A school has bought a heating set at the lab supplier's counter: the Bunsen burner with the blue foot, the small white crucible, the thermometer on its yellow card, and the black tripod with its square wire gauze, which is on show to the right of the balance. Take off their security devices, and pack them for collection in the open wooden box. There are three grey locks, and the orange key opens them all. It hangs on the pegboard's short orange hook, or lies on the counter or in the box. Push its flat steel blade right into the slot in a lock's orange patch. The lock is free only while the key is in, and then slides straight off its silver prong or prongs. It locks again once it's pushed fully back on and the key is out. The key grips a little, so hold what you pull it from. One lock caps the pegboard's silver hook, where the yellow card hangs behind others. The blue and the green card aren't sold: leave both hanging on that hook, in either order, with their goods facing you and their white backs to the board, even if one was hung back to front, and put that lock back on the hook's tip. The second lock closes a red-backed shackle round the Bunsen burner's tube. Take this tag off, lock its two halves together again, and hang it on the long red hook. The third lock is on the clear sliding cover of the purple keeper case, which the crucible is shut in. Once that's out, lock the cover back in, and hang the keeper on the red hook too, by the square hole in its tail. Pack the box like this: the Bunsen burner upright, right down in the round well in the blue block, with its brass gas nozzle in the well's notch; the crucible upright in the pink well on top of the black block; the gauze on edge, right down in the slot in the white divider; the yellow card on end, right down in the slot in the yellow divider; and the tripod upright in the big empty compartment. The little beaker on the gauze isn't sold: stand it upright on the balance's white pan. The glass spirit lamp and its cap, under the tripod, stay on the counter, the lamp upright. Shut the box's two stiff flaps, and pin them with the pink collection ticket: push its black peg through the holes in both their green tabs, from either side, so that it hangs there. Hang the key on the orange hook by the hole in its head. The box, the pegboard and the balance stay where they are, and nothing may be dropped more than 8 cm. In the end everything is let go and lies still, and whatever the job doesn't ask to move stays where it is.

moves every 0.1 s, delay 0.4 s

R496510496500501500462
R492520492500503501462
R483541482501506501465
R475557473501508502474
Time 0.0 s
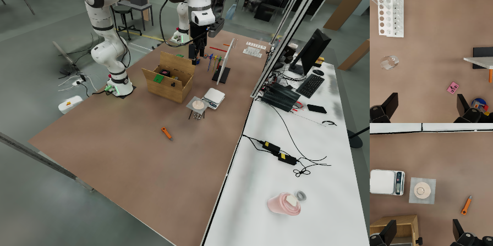C554 R525604421511599494455500411088e410553476 L643604655497600495460494409088e537554709

R467571467502511502483
R461578466502512502492
R459581467502513501500
R459581469502513501500
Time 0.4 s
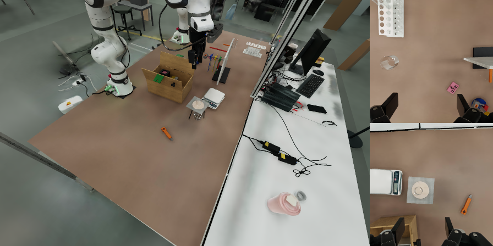C554 R524611418510599495453500412063e410553476 L643604655497600495460494409088e537554709

R461580470502513501500
R463580471502514501500
R465580470502514501500
R466581469503514501500
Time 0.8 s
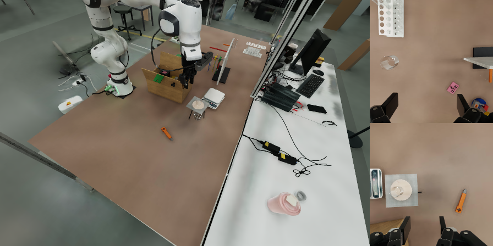C554 R514635406506600496444500417050e409553474 L643604655497600495460494409088e537554709

R467581468503514501500
R468581466503514501500
R471576468502513501500
R474571470502512501500
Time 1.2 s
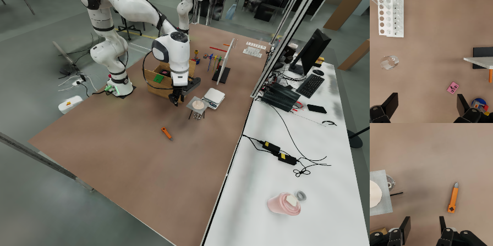C554 R502660396503600497435499424050e411555470 L643604655497600495460494409088e537554709

R481560477501509500500
R487552482501507500500
R494538489501504499500
R499528494
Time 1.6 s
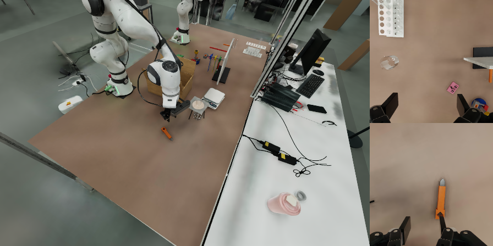C554 R492684386500600499426499433050e418559462 L643604655497600495460494409088e537554709

R502515496
R503505497
R503500497
R503497497
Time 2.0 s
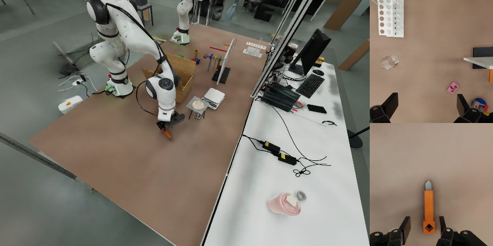C554 R487700382498600500421499438050e423565455 L643604655497600495460494409088e537554709

R503497497
R503497498
R502498498
R501498498
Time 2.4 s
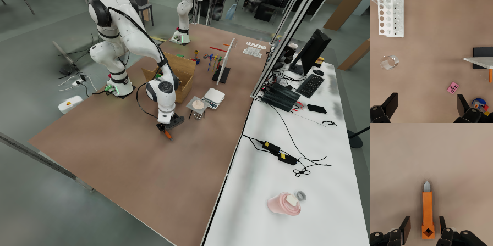C554 R486704381498600500421499439050e425566454 L643604655497600495460494409088e537554709

hold
hold
hold
hold
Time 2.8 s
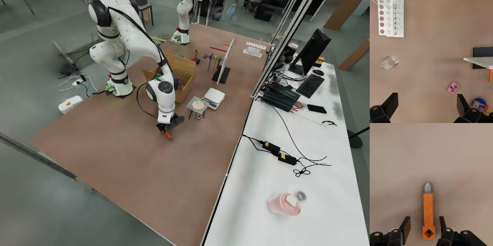C554 R487703381499600500421500439050e425566454 L643604655497600495460494409088e537554709

hold
hold
hold
hold
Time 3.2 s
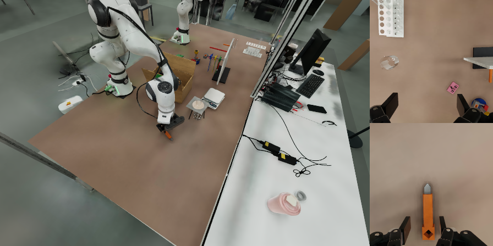C554 R487703380500600500421500439050e425566454 L643604655497600495460494409088e537554709

R499509500 L490500495499501501460
R499518499500501501500 L479500489497501502460
R499527498 L457500477494503505460
R499534497500502500500 L436499469491504508469
R500533497 L419498463489505509478
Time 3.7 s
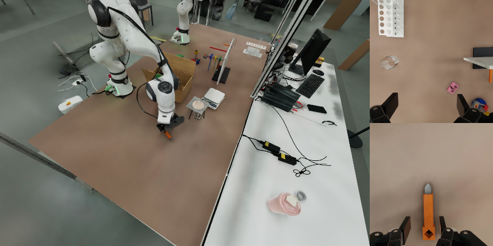C554 R487703381500600500421500439050e425566453 L643604655497600495460494409087e537554709

R500530496 L408498462489506510487
R501525496 L403499463488506511500
R502520496 L402500463488505511500
R503514497 L403502464488505511500
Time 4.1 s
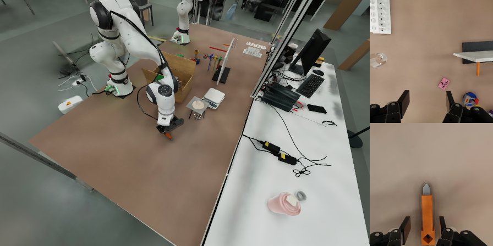C554 R487709381500600501420500440050e427568452 L634605647491599488457486411054e533553710

R503509497 L405503464488504510500
R503505497 L407503463487504510500
R503503497 L408504463486503509500
R502503497 L410509463487503508500
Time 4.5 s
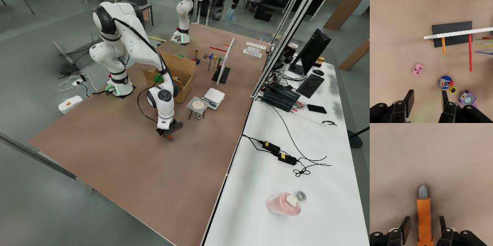C554 R486716381500600501420500440050e429571449 L608603633478595477453470417045e522550713

R502503498 L411514464488502507500
R501503499499500500460 L413523464489502506500
R500502499500500500460 L415529465490501505500
R500501500500500501460 L422531468491500504500
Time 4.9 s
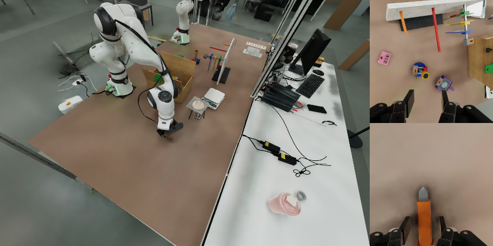C554 R486717380500600501420500440050e430572449 L580603619465588467452453426045e510549718

R500500501500500501462 L429531472492500504500
R500501502500500501471 L444530477493499502500
R499501503500500501480 L457529481495499501500
R499502503500500501480 L472524487496499500500
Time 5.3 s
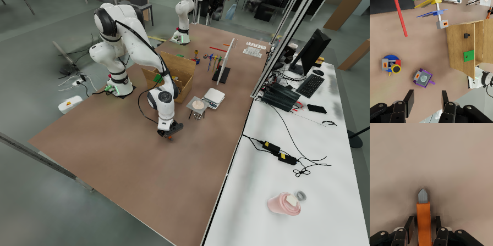C554 R487717380500600500420500440034e430573448 L554609606457581460453442434045e501549722

R499502503500500501480 L482519491497499499500
R499502503 L491510495
R499501503 L496504498
R499501502
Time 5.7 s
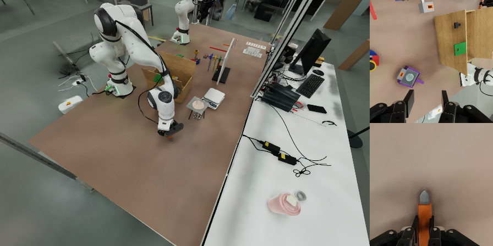C554 R487717379500600500420500440020e430573448 L537619597454577456455437437045e497550724

R498501502 L499498499
R498501501 L499498500
R497501501 L498498500
R497501501 L498499500
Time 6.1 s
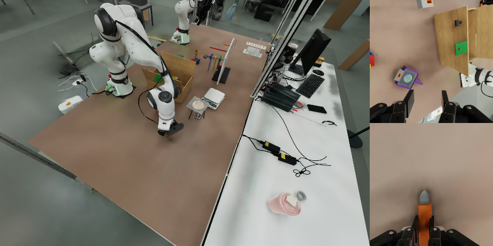C554 R487717379500600500420500440020e430573448 L534623596454577456455436437045e496550724

R497501501 L498499501
R497501501
R497501501
R497501501
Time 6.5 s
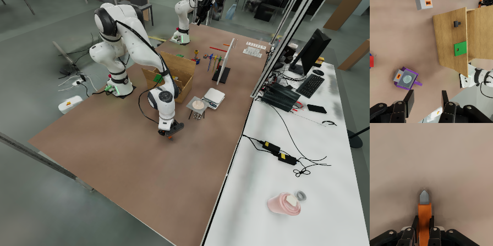C554 R487717380500600500420500440020e430573448 L534622595454576455455436438045e496550724

R497501501
R497501501
R497490501
R497478501
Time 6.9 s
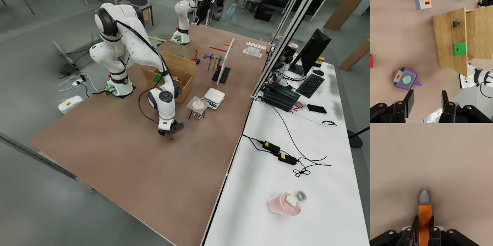C554 R487717380500600500420500440020e430573449 L533622595455576454455436438045e495550725

R499460510501501500490
R502442517502503499490
R507424533503505497490
R509414548503507496490
R509408561504509495490
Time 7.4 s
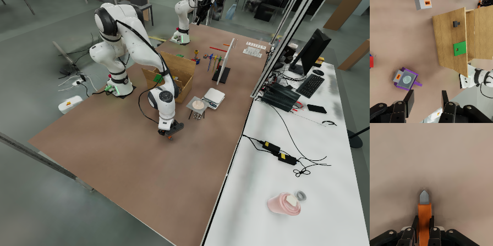C554 R487717380499600501420499441020e430572450 L533622596455576454455436438045e495550725

R509407568505510494490
R508408571505510493490
R508410572506511493490
R508411573506511492490
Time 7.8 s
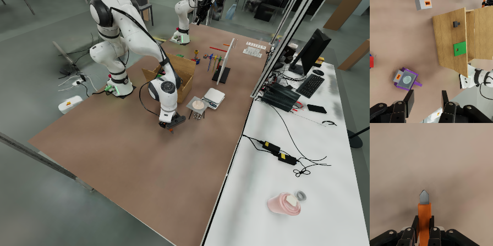C554 R490702389499600505416502445020e424565456 L533622596455576454455436438045e495550725

R509412573506512492490
R510414573506512492490
R510416574507512492490
R511424579508513492490
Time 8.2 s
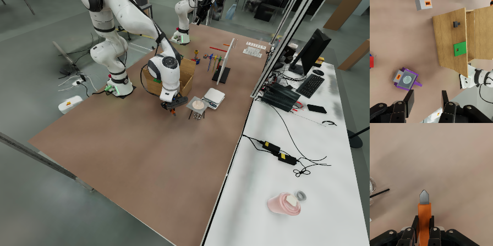C554 R493679408501599510411506454020e411555470 L533622596455576454455436438045e495550725

R512432583509514492490
R514447590510515493490
R514460594511516493490
R515474597512517494490
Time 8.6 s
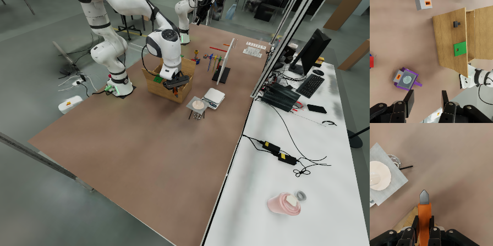C554 R497657429506598516407512466020e397550481 L533622596455576454455436438045e495550725

R514482598512517494490
R516486597513517494490
R517488595513518494490
R518488593513518495490
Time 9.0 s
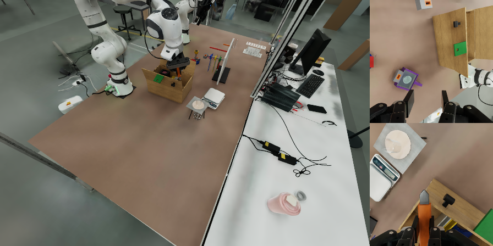C554 R502644455513596525403518482020e387549488 L533623596455576454455436438045e495550725

R518488592513518495490
R519487592514518496490
R520487592514518496490
R520486591515517497490
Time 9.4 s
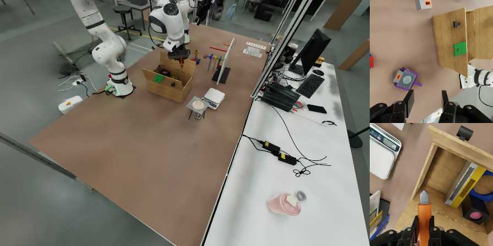C554 R506643486518591536402519501020e382550493 L533622595455576454455436438045e495550725

R521487591515517497490
R523488591516517497490
R525490591516518498490
R526491591516517499490
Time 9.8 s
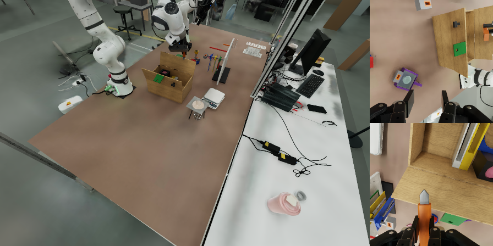C554 R511643516524586546403517519020e381550495 L533622595455576454455436438045e495550725

R528489592517517499490
R530487588516516499490
R531486584516516499490
R529487571514513499490
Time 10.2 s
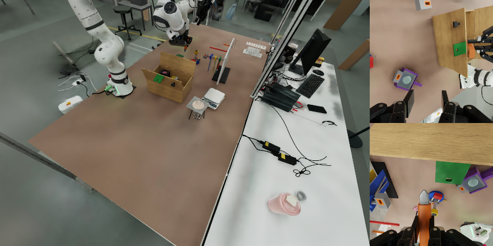C554 R514642544531578553408512537020e383550497 L533622595455576454455436438045e495550725

R528487561513512499490
R525487544510509498490
R523486533508507498490
R520486519506505498490
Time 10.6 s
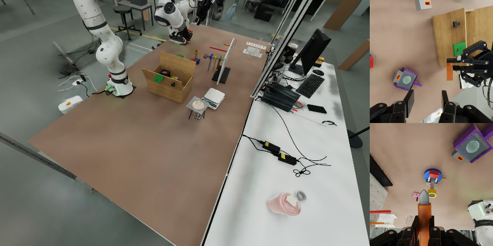C554 R518642571538571559414505550020e392550499 L533622595455576454455436438045e495550725

R517484510504505497490
R514484504503504497490
R511483502503504497490
R509484502503503497490
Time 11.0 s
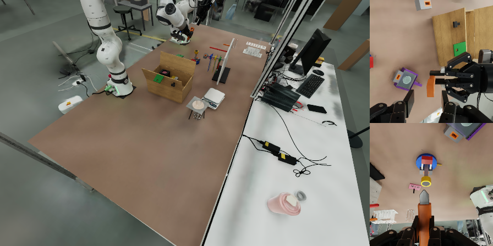C554 R521643585541567561417500556020e401552500 L533622595455576454455436438045e495550725

R509484502502503497490
R507486501502502497490
R505491500
R502495499
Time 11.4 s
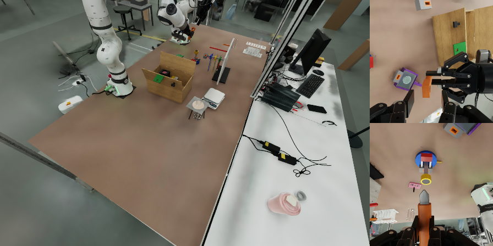C554 R523643586542567562418498557020e404552500 L533622595455576454455436438045e495550725

R501499497
R500500497
R500500497
hold
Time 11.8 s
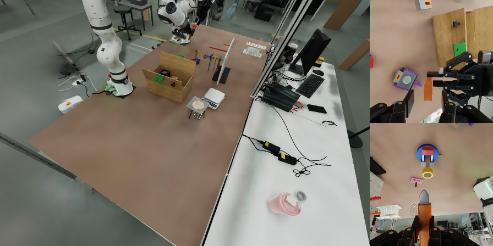C554 R525639587545564562419498559020e403552500 L533622595455576454455436438045e495550725

hold
hold
hold
hold
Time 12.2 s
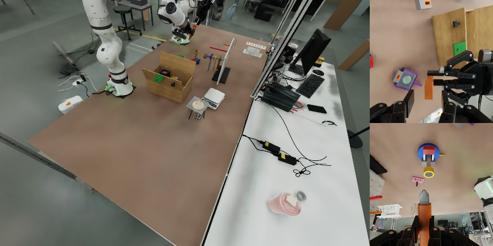C554 R525639586545564562419499559020e403552500 L533622595455576454455436438045e495550725

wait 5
L497506497
L493511494501500499500
L489517491
L488521488502499499500
L490523487
L491523487
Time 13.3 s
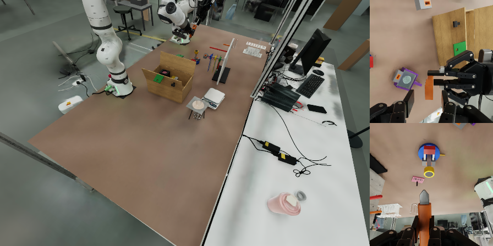C554 R525639586545564562419500559020e403552500 L533622595455576454454436438045e495550725

L492521488500497500500
L493519489499497500500
L495514492499497499500
L497510495
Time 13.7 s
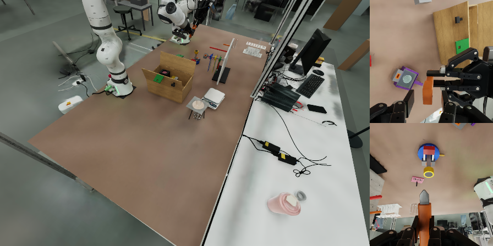C554 R525639586545564562419499559020e403552500 L529627593454578457453437438045e496550723

L498506497
L499505498
L499504498499498499460
L498504499499498499460
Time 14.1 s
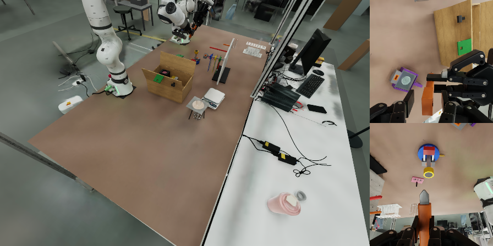C554 R525639586545564562419499559020e403552500 L528631591454578457454438437045e497550721

L498503500499499500460
L499501501500499500466
L500499501500500500475
L502499502500500500484
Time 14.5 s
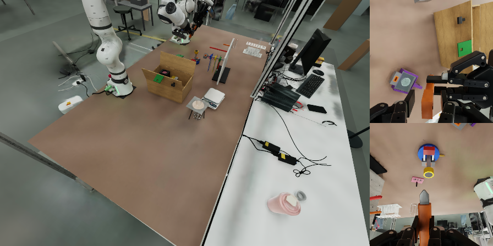C554 R525639586545564562419499559020e403552500 L527632590455578456454437437038e497550721

L503499502500500500485
L502499502500500500485
L502499502
L502499502
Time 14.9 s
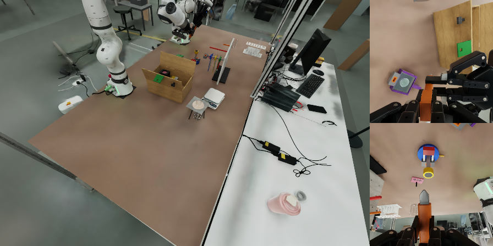C554 R525639586545564562419499559020e403552500 L527632589455577455455437437015e497550721

L502499502
L502500502
L502500502
L502500502
L502500502
L502500502
L502501502
L502501502
L501501502
L501501502
L501501502
L501501502
R500502500 L501502502
R500502500 L501502502
R500502500 L501502502
R499501500 L501501501
R498500500 L500501500
R498500500499500500530
R498500500499500500530
R498500500499500500530
R498500500499500500522 L498500499
R498500500499500500514 L494499497
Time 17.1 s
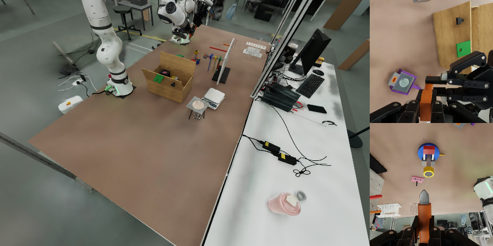C554 R525639586545564563419500559020e403552500 L527632589455577455455437437015e497550722

R498501500499500500505 L493499497
L494499497
L495498497
L497498497
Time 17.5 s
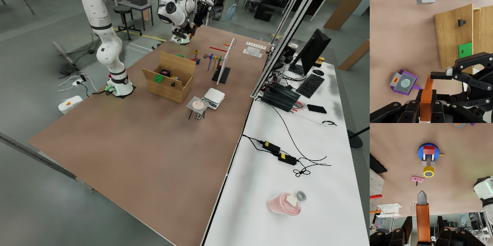C554 R525639586545564562419500559048e403552500 L528632590456577454456437436015e497550722

L499498498
L500498498
L501498498
hold
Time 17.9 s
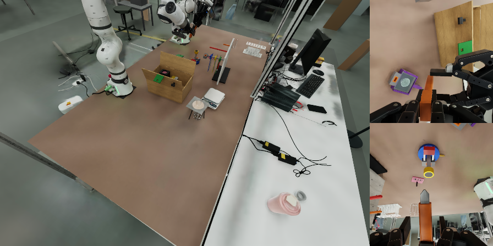C554 R525639586545564562419500559050e402552500 L527632590455577455455437437015e497550722

hold
hold
R496493493
R492486487
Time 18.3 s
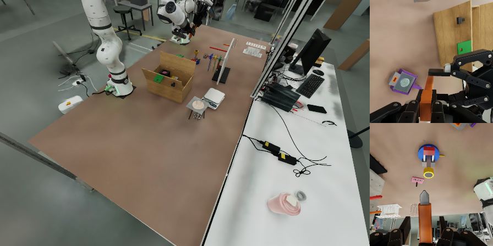C554 R524639586545565562419500558050e402552500 L527632590456577455454437437015e497550722

R485477477
R480470469
R477464456
R477461446
R478461438 L505497492504495501490
